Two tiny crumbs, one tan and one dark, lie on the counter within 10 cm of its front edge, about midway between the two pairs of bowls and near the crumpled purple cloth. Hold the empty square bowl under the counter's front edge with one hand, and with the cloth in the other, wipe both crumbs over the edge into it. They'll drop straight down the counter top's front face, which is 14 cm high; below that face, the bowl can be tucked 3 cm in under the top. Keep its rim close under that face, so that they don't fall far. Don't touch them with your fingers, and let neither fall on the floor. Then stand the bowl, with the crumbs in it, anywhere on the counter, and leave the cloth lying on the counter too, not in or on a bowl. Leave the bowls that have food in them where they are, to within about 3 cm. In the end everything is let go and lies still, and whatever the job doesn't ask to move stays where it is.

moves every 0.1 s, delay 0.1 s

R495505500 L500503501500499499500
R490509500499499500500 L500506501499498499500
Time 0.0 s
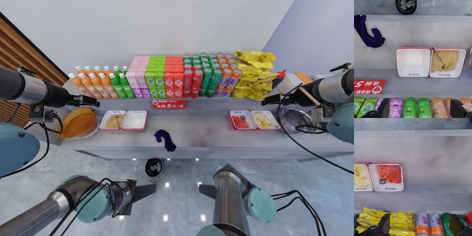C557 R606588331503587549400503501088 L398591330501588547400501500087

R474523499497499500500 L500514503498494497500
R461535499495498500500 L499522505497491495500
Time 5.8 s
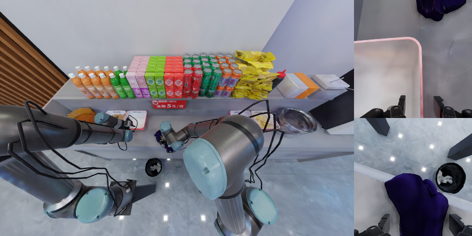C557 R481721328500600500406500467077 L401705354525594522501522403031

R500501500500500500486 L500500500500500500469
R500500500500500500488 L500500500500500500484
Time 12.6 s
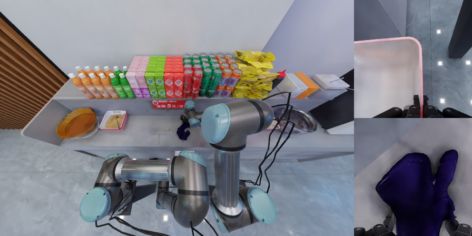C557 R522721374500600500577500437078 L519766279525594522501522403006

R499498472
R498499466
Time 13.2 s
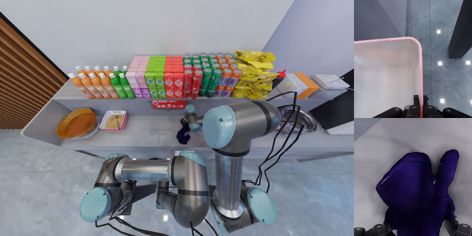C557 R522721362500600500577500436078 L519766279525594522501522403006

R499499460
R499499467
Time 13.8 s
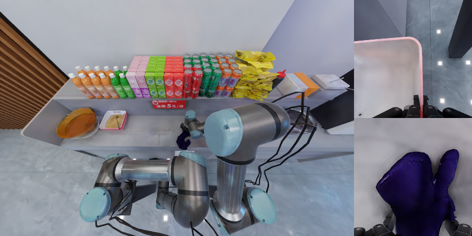C557 R522721351500600500577500436078 L519766279525594522501522403006

R499499498
R499499507
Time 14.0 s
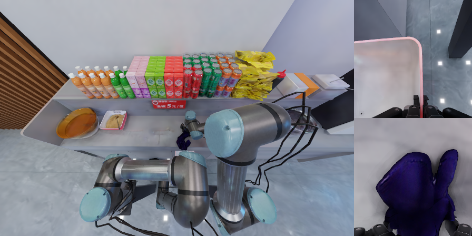C557 R522721350500600500577500436078 L519766279525594522501522403006

R499499515
R500499534
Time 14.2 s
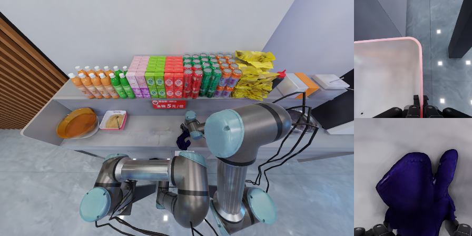C557 R521721351500600500577500436078 L519766279525594522501522403006

R501500552
R506501563 L506500500
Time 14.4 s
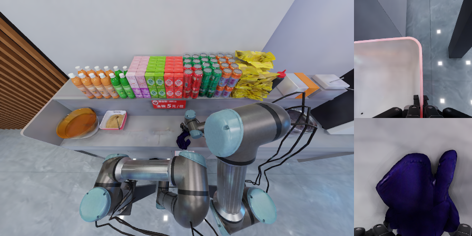C557 R521721355500600500577500437078 L519766279525594522501522403006

R511501569 L512500500
R527501557 L521500500
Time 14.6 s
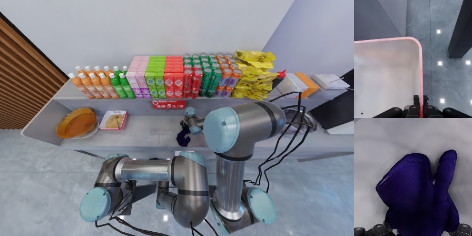C557 R522721363500600500577500437078 L519766279525594522501522403006

R542501544 L528499500
R556501528 L533499500
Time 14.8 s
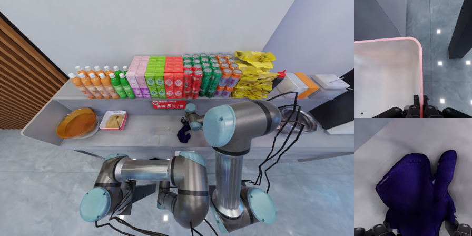C557 R525721370500600500577500437078 L522766279525594522501522403006

R564501516 L535499500
R565501509 L537499500
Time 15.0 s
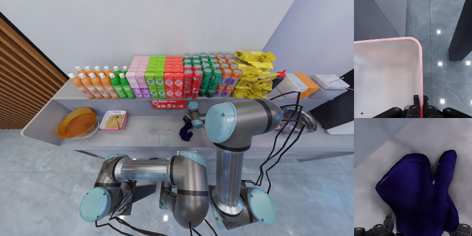C557 R532721373500600500577500437078 L526766279525594522501522403006

R563501504 L537499500
R551500503 L533499500
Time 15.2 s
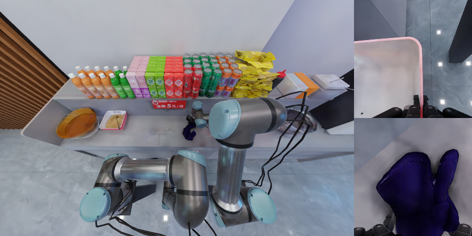C557 R540721374500600500577500437078 L530766279525594522501522403006

R540500501 L528499500
R527500501 L519499500
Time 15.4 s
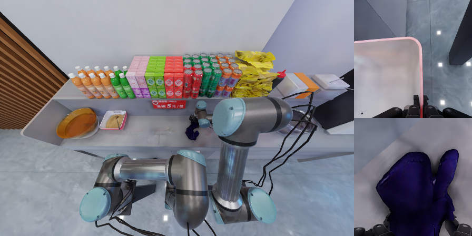C557 R546721374500600500577500437078 L534766279525594522501522403006

R516500501 L512499500
R509500501 L507499500
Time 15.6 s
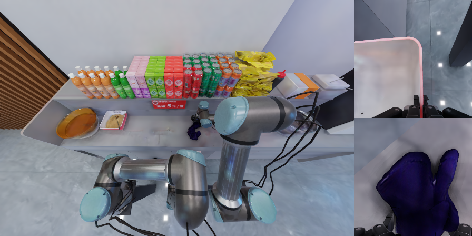C557 R549721374500600500577500437078 L536766279525594522501522403006

R505500501 L504499500
R503500501 L502499500
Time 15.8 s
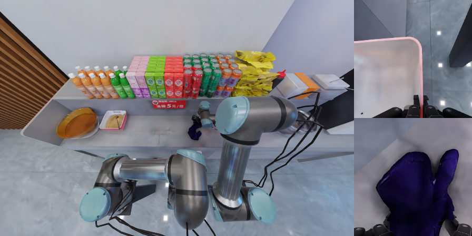C557 R550721374500600500577500437078 L537766279525594522501522403006

hold
hold
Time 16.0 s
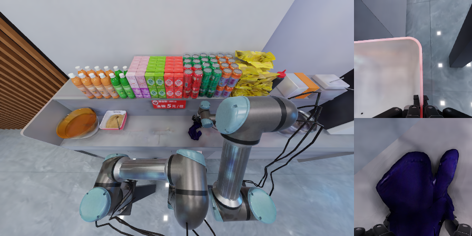C557 R550721374500600500577500437078 L537766279525594522501522403006

hold
hold
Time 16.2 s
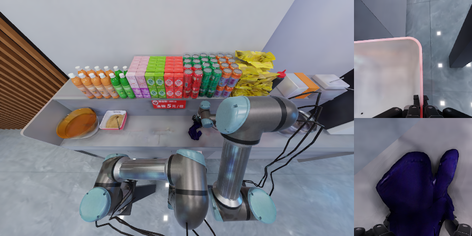C557 R550721374500600500577500437078 L537766279525594522501522403006

hold
R499499495
R499499489
R499500480
R498500471
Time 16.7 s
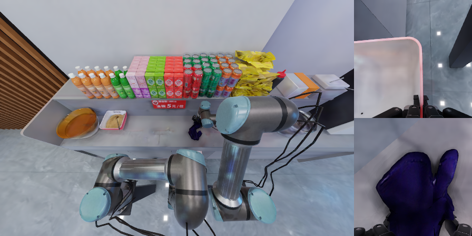C557 R550721373500600500577500436078 L537766279525594522501522403006

R498500465
R498500462
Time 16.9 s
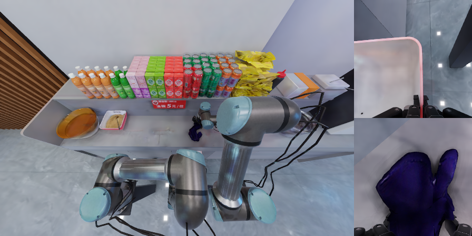C557 R550721369500600500577500436078 L537766279525594522501522403006

R498500460
R499500459
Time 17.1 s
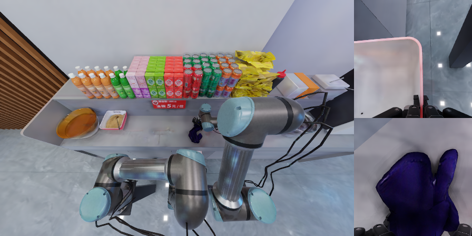C557 R550721365500600500577500436078 L537765279525594522501522403006

R499500459
R499500460
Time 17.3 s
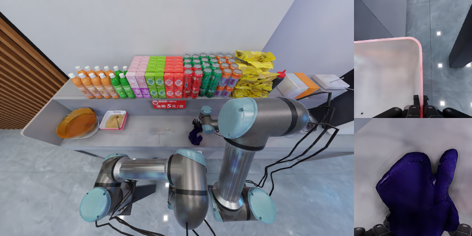C557 R550721360500600500577500436078 L537765279525594522501522403006

R499500466
R499500473
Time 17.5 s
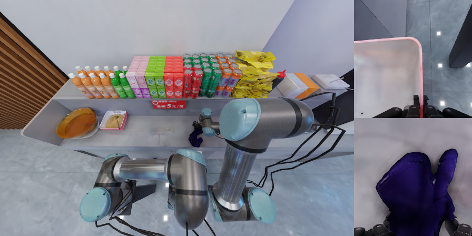C557 R550721355500600500577500436078 L537765279525594522501522403006

R499500482
R499500489
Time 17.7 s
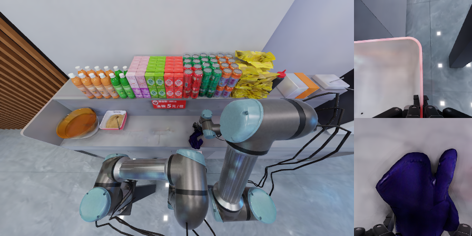C557 R550721352500600500577500436078 L537765279525594522501522403006

R499500493
R499500496
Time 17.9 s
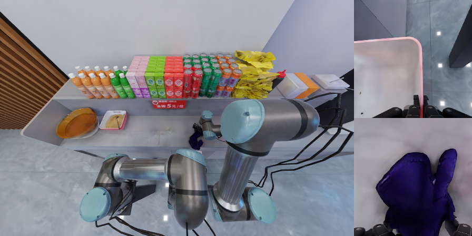C557 R550721351500600500577500436078 L537765279525594522501522403006

R499500498
hold
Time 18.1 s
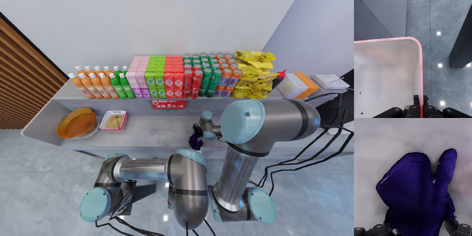C557 R550721351500600500577500436078 L537765279525594522501522403006

hold
hold
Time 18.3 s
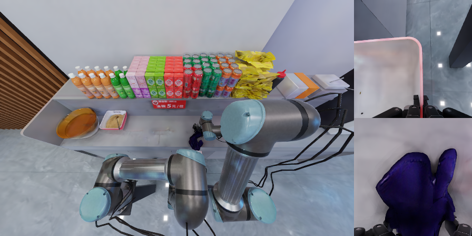C557 R550721350500600500577500437078 L537766279525594522501522403006

hold
R502500508
R503500514
R505501531 L500500493
R508501545 L501500486
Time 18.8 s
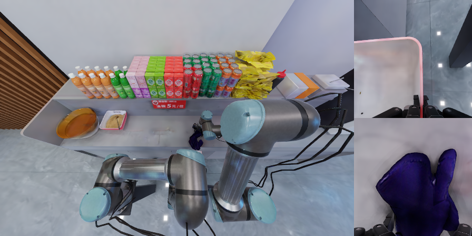C557 R550721353500600500577500437078 L537766279525594522501522403006

R505501551 L500499473
R502501553 L499499463
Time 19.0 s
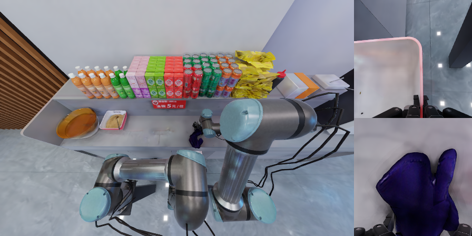C557 R550721358500600500577500437078 L538766277525594522501522403006

R498501544 L493484466
R496501534 L488468472
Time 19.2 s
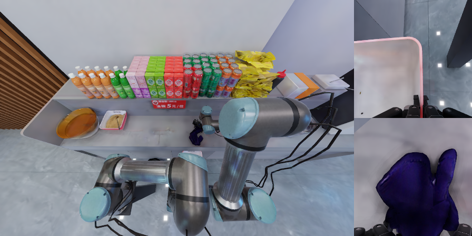C557 R551721365500600500577500437078 L537766273525594522501522403006

R496501522500500500510 L480443482
R497501513500500500510 L472423490
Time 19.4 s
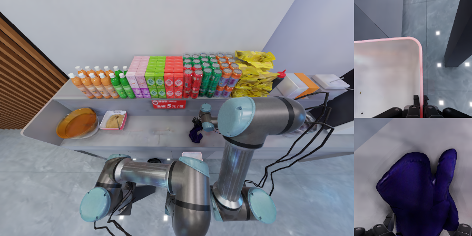C557 R550721369500600500577500437078 L535761269525594522501522403006

R498501507500500500510 L466408495
R499502503499500500510 L462399498
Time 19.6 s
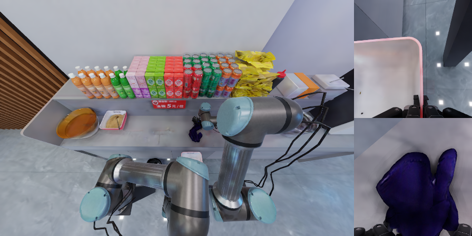C557 R550721370500600501577500437083 L532751268525594522501522403006

R500496501 L460394499
R500490500 L458392499
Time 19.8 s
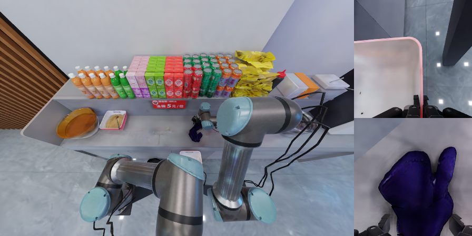C557 R550721370500600500577500437088 L528739268525594522501522403006

R500473500 L457391500
R500456500 L456391502
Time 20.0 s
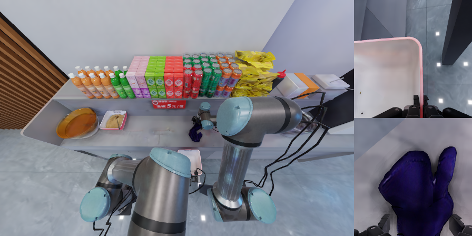C557 R550720370500600499577500437088 L523726268525594522501522403006

R503442498 L454402515
R506433495 L452412528
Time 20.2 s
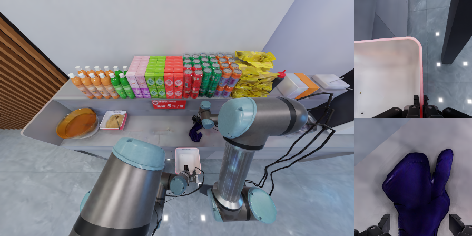C557 R550714370500600499577499437088 L518712268525594522501522403006

R516429484 L450436552
R527428475 L450456572
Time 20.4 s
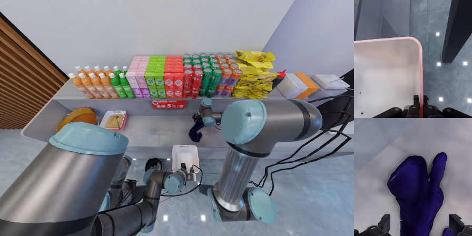C557 R550706370500600499577500437087 L512702272525594522501522403006

R534433466 L450474588
R537439462 L451486598
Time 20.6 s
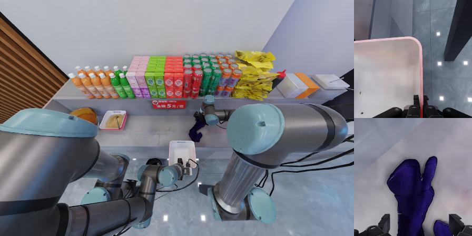C557 R554697367500600500577500437087 L506698282525594522501522403006

R535448464 L452493602
R531456467 L455496603
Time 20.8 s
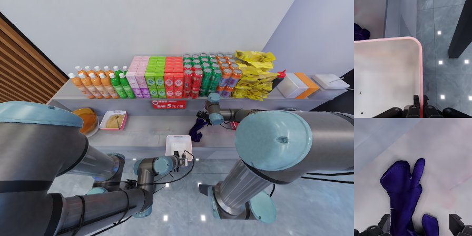C557 R558690362500600500577500437087 L500696293525594522501522403006

R524467474 L459498595
R518476480 L462498588
